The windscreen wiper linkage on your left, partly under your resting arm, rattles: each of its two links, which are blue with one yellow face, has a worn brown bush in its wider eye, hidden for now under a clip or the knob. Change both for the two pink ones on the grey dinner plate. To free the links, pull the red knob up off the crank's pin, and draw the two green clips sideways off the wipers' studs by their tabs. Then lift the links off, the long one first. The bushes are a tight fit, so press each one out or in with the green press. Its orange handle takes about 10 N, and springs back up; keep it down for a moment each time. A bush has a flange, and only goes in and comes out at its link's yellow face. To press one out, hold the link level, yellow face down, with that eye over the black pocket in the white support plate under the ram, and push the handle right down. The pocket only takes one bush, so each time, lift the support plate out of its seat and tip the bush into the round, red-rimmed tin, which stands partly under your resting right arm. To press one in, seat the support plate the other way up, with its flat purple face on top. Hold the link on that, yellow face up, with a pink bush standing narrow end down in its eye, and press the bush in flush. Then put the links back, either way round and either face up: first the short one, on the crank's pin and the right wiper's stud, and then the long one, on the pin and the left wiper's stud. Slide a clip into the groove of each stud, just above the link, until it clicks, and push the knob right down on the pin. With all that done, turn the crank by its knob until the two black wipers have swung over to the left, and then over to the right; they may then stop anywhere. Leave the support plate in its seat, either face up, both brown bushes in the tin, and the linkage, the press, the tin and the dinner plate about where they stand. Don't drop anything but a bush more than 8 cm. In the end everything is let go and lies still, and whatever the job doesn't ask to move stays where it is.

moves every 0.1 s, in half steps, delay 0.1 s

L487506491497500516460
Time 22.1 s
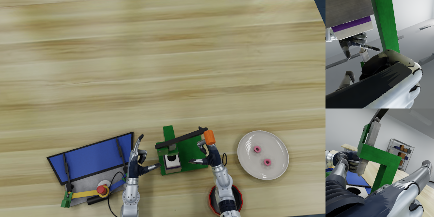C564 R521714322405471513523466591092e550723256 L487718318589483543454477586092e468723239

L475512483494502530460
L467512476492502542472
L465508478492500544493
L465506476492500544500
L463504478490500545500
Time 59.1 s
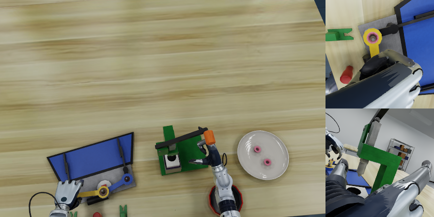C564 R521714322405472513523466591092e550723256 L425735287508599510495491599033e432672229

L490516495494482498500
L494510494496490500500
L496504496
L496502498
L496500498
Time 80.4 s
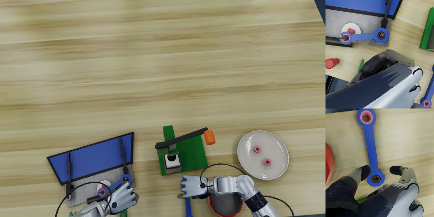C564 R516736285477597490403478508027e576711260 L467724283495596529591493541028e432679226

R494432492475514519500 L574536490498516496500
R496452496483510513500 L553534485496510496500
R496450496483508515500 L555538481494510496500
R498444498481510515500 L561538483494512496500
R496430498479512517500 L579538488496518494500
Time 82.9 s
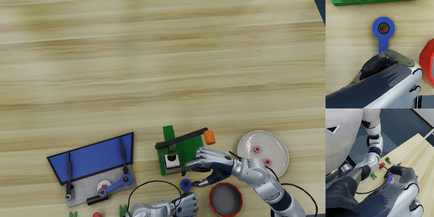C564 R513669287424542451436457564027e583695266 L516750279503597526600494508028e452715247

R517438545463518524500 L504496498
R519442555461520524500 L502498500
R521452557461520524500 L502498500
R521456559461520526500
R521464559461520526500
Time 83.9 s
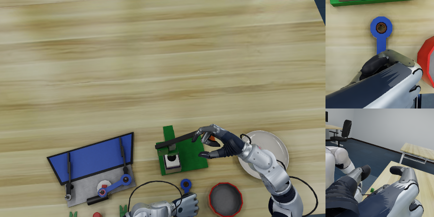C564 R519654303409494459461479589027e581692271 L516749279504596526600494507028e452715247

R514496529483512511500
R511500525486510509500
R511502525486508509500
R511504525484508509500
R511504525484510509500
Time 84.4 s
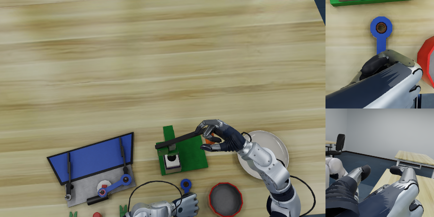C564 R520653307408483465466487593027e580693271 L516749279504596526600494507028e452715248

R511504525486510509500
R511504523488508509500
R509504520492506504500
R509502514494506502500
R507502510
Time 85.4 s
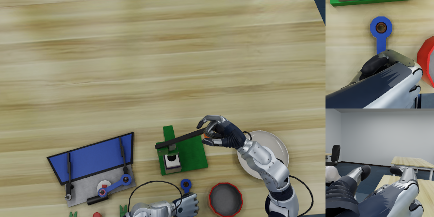C564 R521654311408475470471494595027e579694271 L516749279504596526600494507028e452715248

R502502504
hold
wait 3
L500506502
L502512504
L502514504
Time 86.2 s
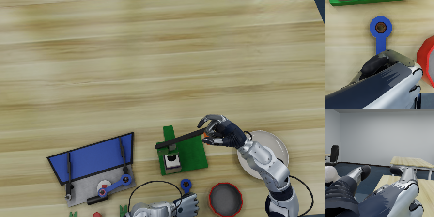C564 R522654311408475471472495596028e579694271 L517749278505596526600493507028e452715248

L500516504
L498518504
L498516504
L496518502
L498518500
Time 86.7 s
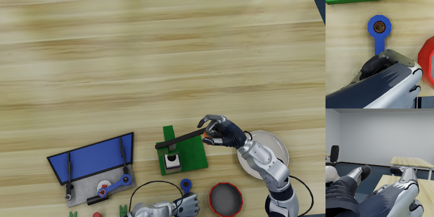C564 R522654311408475471472495596028e579694271 L517752279505596526600493506028e453716248

L498516500
L498512502
L496508502
L496506500
L498504500
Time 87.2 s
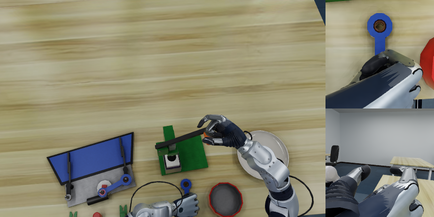C564 R522654311408475471472495596028e579694271 L517754279505596526600493506028e454716247

L498504500
L498504500
hold
hold
hold
hold
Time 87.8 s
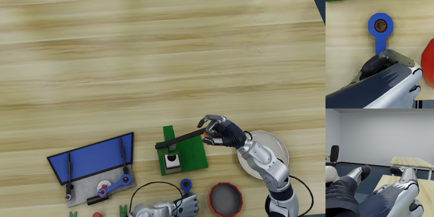C564 R522654311408475471472495596028e579694271 L517754279504596526600494507028e454716247

hold
L500500500500500500470
L500498500500500500470
L500498500500500500488
L500498500500500500488
L500498500500500500488
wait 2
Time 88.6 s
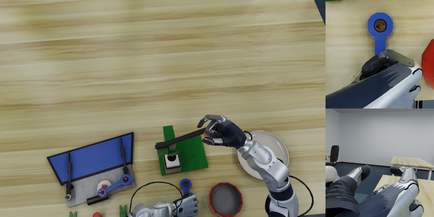C564 R522654311408475471472495596028e579694271 L517754279504596526600494507016e454716247

L500476504502500498490
L500456506504502498490
L509430512515506489490
L515418517525508485490
L505406514523504483490
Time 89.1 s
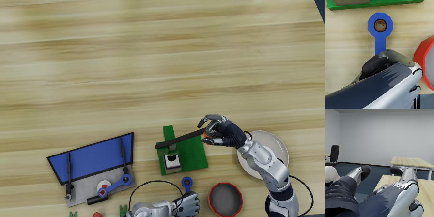C564 R522654311408475471472495596028e579694271 L518747280508595531599490505016e452715248

L491398511517500483490
L469404520506496492490
L462410532498496498490
L455450527488488507490
L455484515481482513490
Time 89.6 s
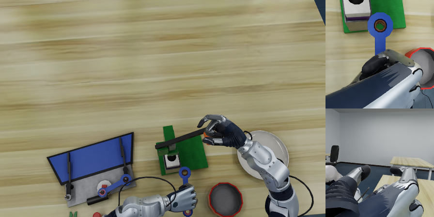C564 R522654311408475471472495596028e579694271 L514728284513592538599484505016e447709252

L465502520483480513490
L476502535489480513490
L483502549494486506490
L487502549498492502490
L488504543
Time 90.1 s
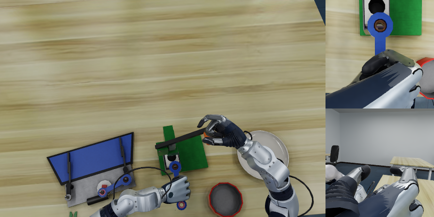C564 R522654311408475471472495596028e579694271 L508727290502595530598493516016e445705255

L490502537
L492500533
L492500529
L493498526
L493498526
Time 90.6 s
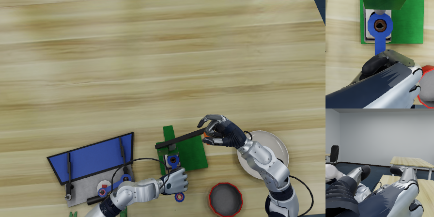C564 R522654311408475471472495596028e579694271 L507728295502596529598493516016e446704259

L493498526
L493498524
L493498518
L495498514
L497496510
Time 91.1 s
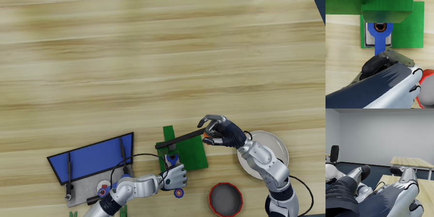C564 R522654311408475471472495596028e579694271 L506728298502596529598493516016e447703260

L497496510
L497496510
L497496510
L497496510
L496496506
L498496504
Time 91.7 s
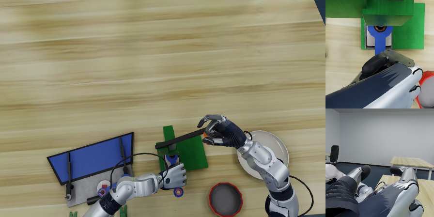C564 R522654311408475471472495596028e579694271 L506728299501596529598493517016e447703260

hold
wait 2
L500506500500500502490
L500510500502498504490
R498528502498500496500 L500514500
R496560504494498492500 L502516498
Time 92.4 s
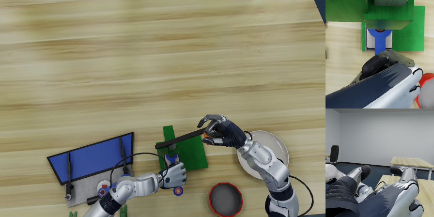C564 R522655312407475472472495596028e579695270 L506729300500595531598494518016e447703260

R496556502496498492500 L502510496
R492560500495498490500 L502506496
R490572501493498488500 L502506498
R492562500492496492500 L502506498
R492562498494496492500 L502504496
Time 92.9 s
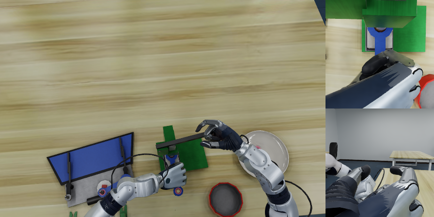C564 R522667313406479474473501596028e580699267 L506729300500595532598494518016e447704260

R492570500494496492500 L502502496
R494562500492498492500
R494560500494498494500
R494566500494498494500
R494570500494498496500
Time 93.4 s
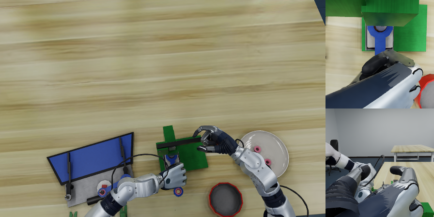C564 R521681313405483473472506596028e579704263 L506730299500595531598495518016e447704260

R496560498
R496552498
R498556498
R496560498494500496500
R496562496490498495500
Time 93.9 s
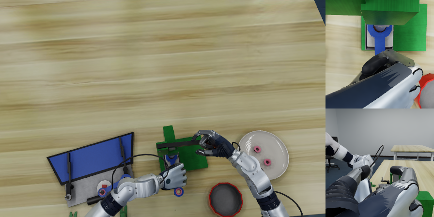C564 R521688313406483472472500596028e578708260 L506730299500595531598494518016e447704260

R496560498488500495500
R498530496
R498522496
R500524496
R500526496
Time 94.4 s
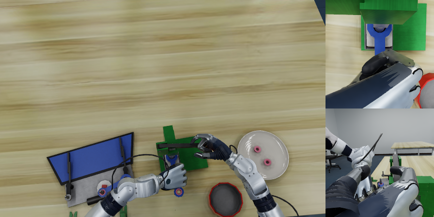C564 R520696313405484473472506596028e577710258 L506730299500595531598494518016e447704260

R498526496
R498526496
R498522496
R498518496
R498518496494498498500
